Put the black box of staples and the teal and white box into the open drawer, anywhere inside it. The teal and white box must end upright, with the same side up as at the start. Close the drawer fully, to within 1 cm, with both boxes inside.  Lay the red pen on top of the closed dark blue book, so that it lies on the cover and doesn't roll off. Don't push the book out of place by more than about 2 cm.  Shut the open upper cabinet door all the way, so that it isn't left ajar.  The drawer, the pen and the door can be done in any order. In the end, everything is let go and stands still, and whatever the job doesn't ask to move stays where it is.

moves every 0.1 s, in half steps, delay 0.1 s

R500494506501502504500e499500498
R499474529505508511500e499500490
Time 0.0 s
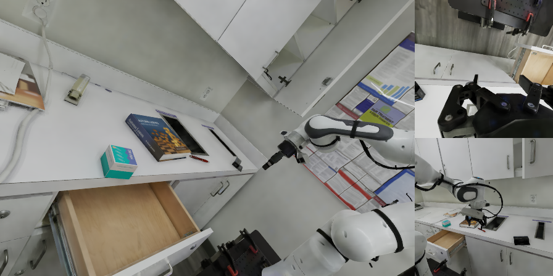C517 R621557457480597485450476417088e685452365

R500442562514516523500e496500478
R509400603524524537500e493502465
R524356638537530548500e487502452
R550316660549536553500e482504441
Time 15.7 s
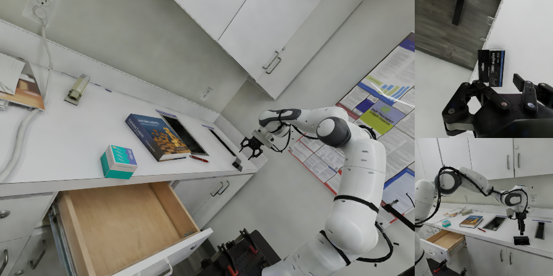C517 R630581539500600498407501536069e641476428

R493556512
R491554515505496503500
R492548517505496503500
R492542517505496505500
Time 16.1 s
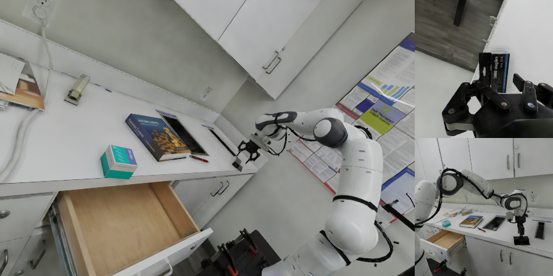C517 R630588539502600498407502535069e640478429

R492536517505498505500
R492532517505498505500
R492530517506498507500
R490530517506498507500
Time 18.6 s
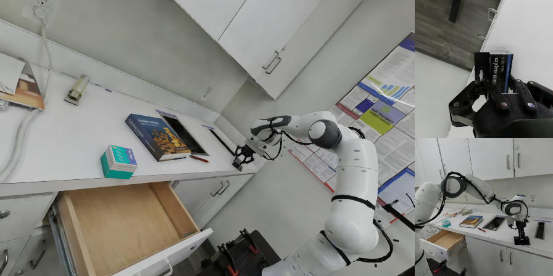C517 R629596541499600500406499534040e640481432

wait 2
R502480499
R500460500
R496432493
R493408483498498499490
R483398459498494499490
R474396441497492497490
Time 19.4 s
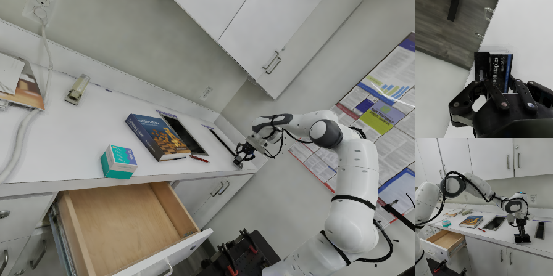C517 R626589543498600501406497533040e640479430

R466416418497488495490
R461440399497486495490
R460464386496486493490
R463476382496486493490
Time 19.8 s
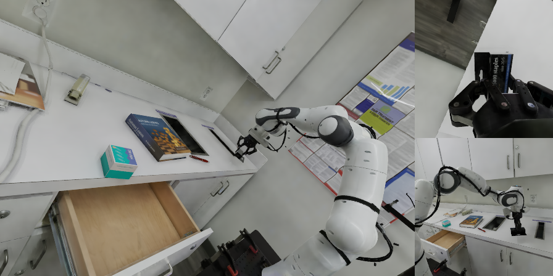C517 R617580535497600501404497527040e639473424

R463482384498486494490
R462484388501486496490
R461484390503488495490
R459484391503488495490
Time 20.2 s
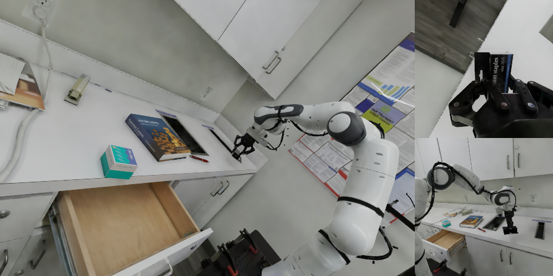C517 R609579523498600498402498518040e639468417

R459484391503488495490
R457484391503488497490
R459484393505488497490
R459484393505488497490
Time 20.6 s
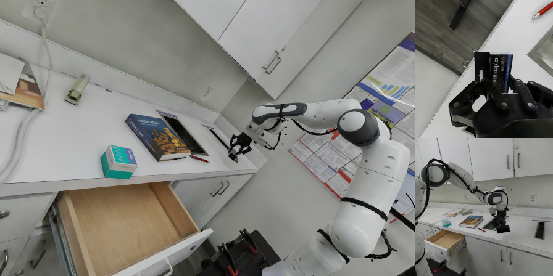C517 R599579511498600498401498510040e639463410

R460484395505488497490
R460486395503488497490
R460486395503488497490
R460486397503488497490
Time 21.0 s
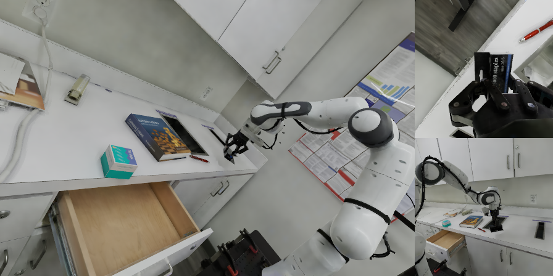C517 R590579499498600498400498502040e639460405

R461486399505488497490
R461486399505488497490
R463488400505488497490
R463488400505488497490
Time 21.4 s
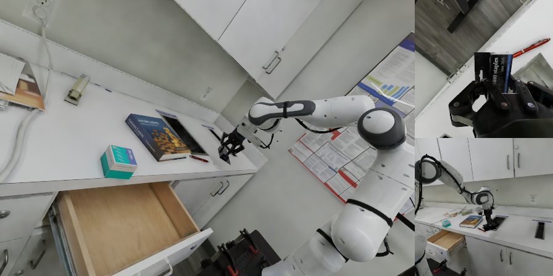C517 R580579487498600498400498494040e640458400

R464488402505488497490
R464488402506488498490
R464488404506488498490
R464490404506488498490
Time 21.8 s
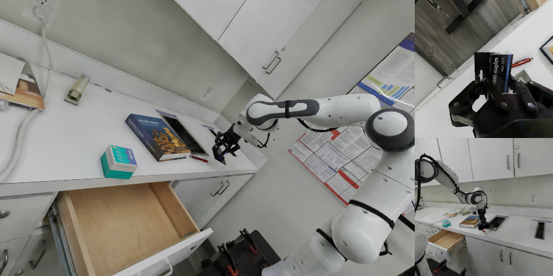C517 R571579475498600497401498486040e639457396

R465490406505488497490
R465490408505488497490
R463490408508488498490
R466490410508488498490
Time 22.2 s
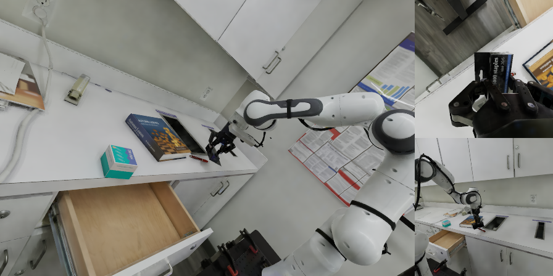C517 R562579463499600497402498479040e639456393

R468490409508488498490
R470490409506488498490
R472490408506488498490
R474490408506490498490
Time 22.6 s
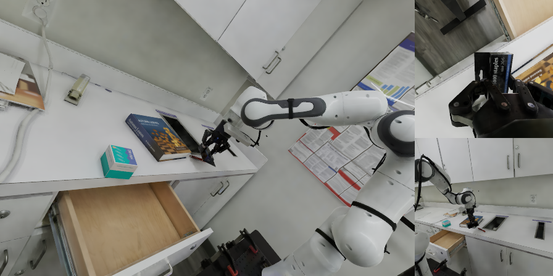C517 R553578451498600497404498471040e638456390

R478490407508492498490
R479490406508492498490
R483490405508492498490
R487492404508494498490
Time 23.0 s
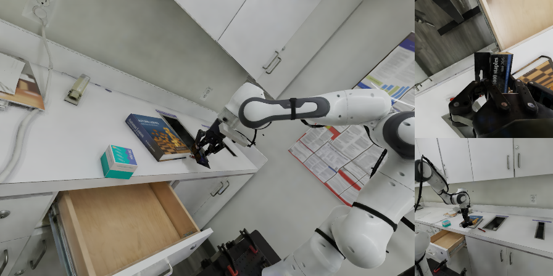C517 R545578437499600496406498465040e637455387

R492492405508494498490
R494492405508496498490
R497490403508498498490
R502490404508498500490
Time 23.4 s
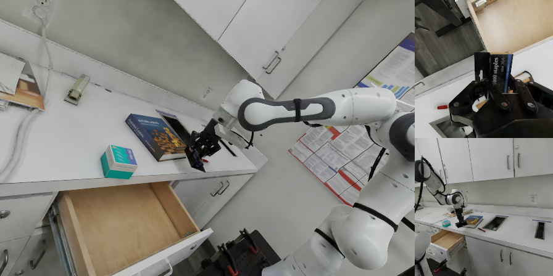C517 R539579423499600496408498461040e636455384

R506490403508498500490
R510490404508500500490
R514492403508502500490
R514492405510502499490
